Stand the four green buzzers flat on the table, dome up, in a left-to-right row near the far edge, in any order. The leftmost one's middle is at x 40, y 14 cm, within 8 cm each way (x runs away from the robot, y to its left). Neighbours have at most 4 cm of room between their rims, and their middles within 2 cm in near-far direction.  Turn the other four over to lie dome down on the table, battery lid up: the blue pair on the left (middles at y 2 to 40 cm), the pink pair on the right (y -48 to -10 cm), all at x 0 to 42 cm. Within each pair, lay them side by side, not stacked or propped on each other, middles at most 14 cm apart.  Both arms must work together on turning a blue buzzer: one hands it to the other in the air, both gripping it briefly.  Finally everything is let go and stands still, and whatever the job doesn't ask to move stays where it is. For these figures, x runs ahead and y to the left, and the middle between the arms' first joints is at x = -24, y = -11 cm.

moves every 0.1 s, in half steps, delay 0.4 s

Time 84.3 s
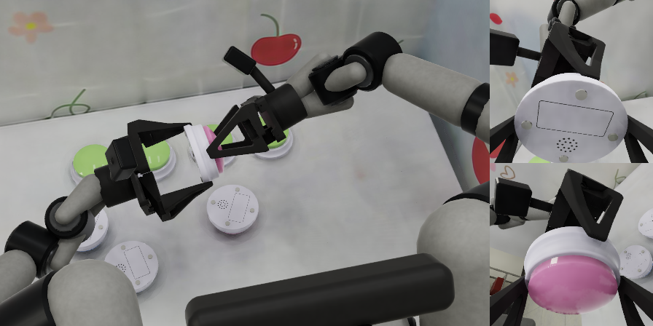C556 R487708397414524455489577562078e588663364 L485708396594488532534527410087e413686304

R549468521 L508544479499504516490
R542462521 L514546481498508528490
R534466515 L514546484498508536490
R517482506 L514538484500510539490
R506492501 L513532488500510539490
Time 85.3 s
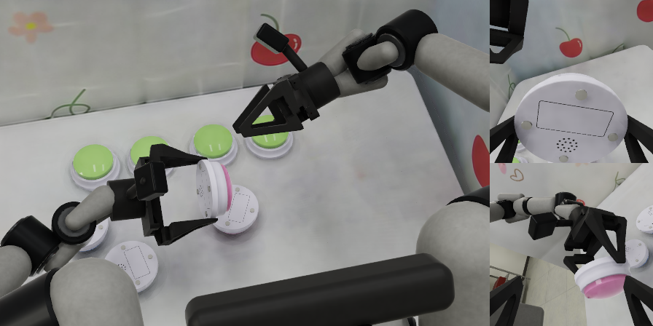C556 R497700401414524455489577562089e593657361 L489724390594523524516532407087e411680304

L515536487499512541490
L519534486500514539490
L521532488500514539490
L519534488500512539490
L521532488500512539490
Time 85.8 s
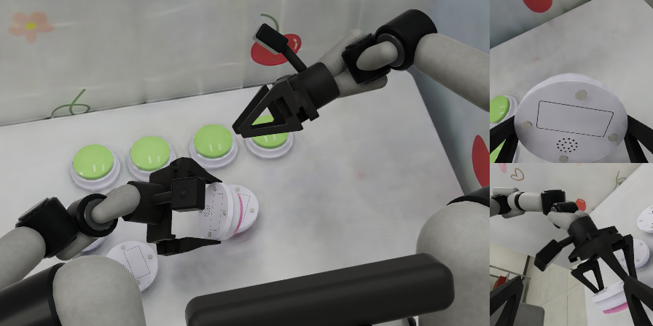C556 R497700400414524455489577562089e593657361 L491735387582555517497533406087e410676307

L521532490498514538490
L520532492498514538490
L518532494500512539490
L518532494500512539490
L518532494500514539490
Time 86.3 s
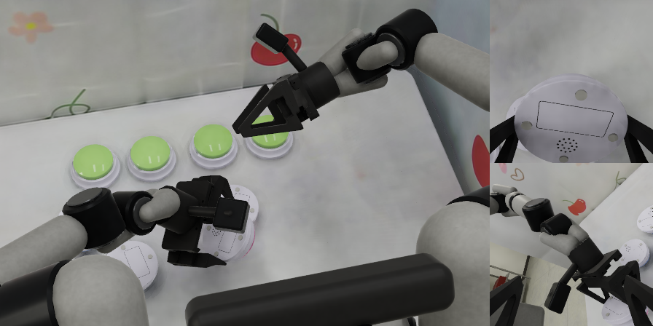C556 R497700400414524455489577562089e593657361 L495746384558581508478526406087e413675313

L517532497500512539490
L517532497500512539490
L517532497500512537490
L516532499500510529490
L516534501499508522490
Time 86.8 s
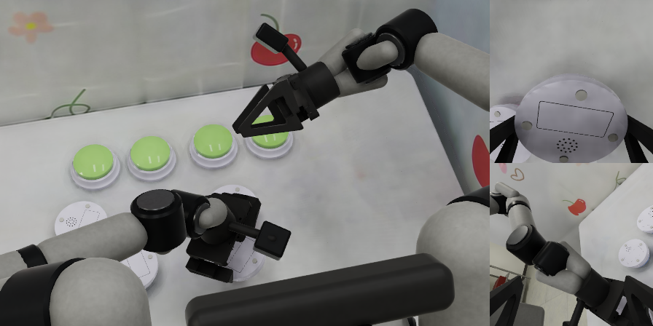C556 R497700400414524455489577562089e593657361 L498756380527596502462513408087e420678324

L510532502501504513490
L508530500
L503518503
L500512500
L504502501500502500514
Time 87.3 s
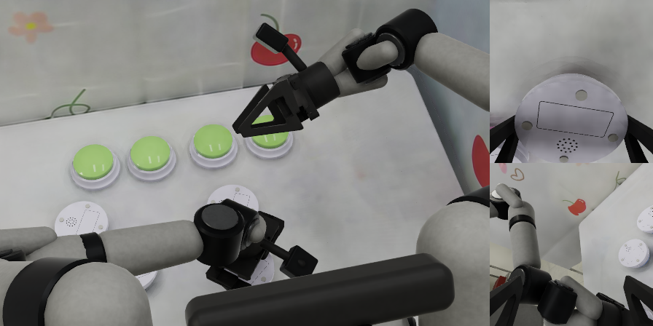C556 R497700400414524455489577562089e593657361 L501766379502600500454501411087e431680334

L506500501
L506500501
hold
hold
hold
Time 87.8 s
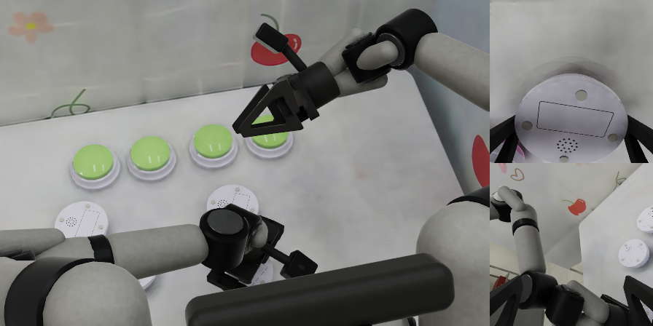C556 R497700400414524455489577562089e593657361 L501768379500600500454500411088e433682335

hold
L498486502
L493472505
L487460503
L479454510
L481468510
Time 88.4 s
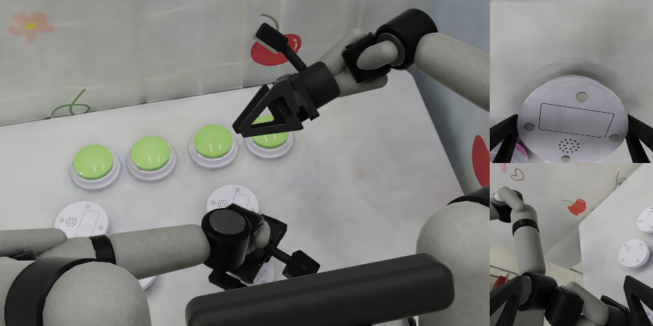C556 R497700400414524455489577562089e593657361 L501768379500600501453501412090e433682335

L484474507
L485474501
L487470505
L490476508
L491482504
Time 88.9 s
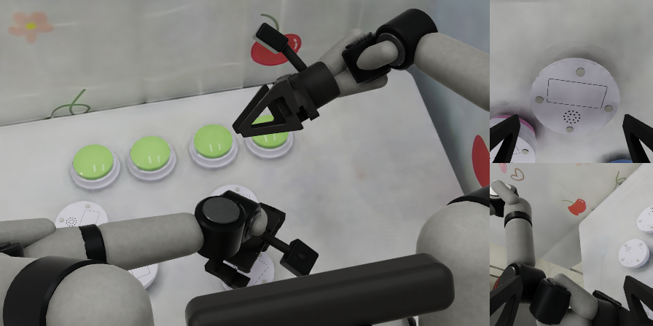C556 R497700400414524455489577562089e593657361 L500761380501600501453501412090e430677335

L491484502
L491484504
L491484504
L491484502
L491486502
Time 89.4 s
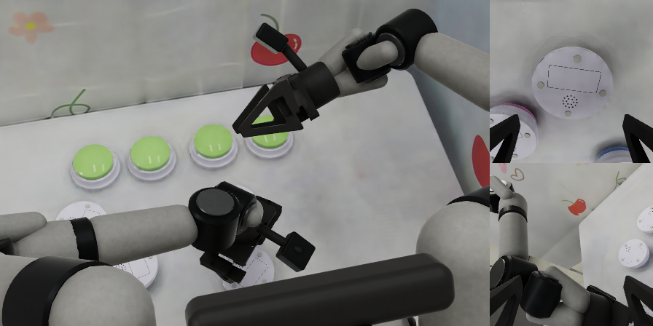C556 R497700400414524455489577562089e593657361 L499756381501600501453501412090e429674335

L493488503
L493492503
L496494501
L496496501
L496496501
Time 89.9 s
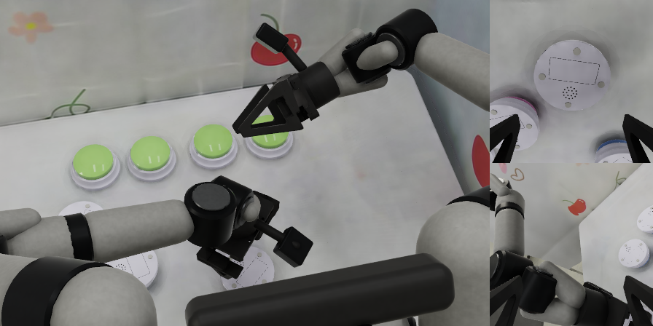C556 R497700400414524455489577562089e593657361 L498753381500600501453501412090e428672335

L496496501
L496496501
hold
hold
hold
hold
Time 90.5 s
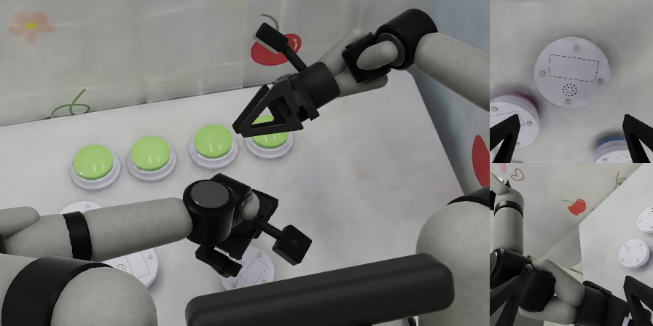C556 R497700400414524455489577562089e593657361 L497753381500600500453500412090e427672335

hold
hold
hold
hold
hold
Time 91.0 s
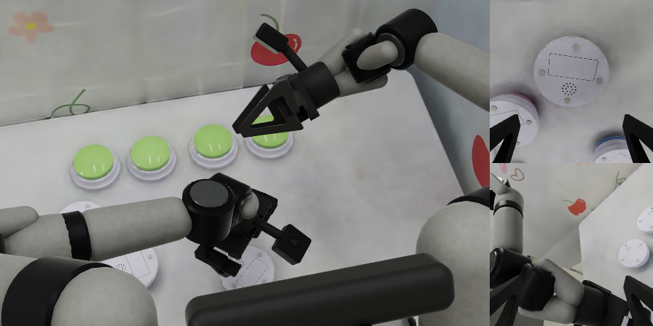C556 R497700400414524455489577562089e593657361 L497752381500600500453500412090e427672335

hold
hold
hold
hold
hold
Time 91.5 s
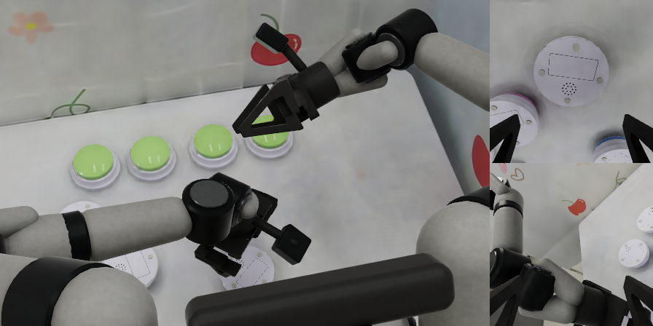C556 R497700400414524455489577562089e593657361 L497752381500600500453500412090e427672334

done
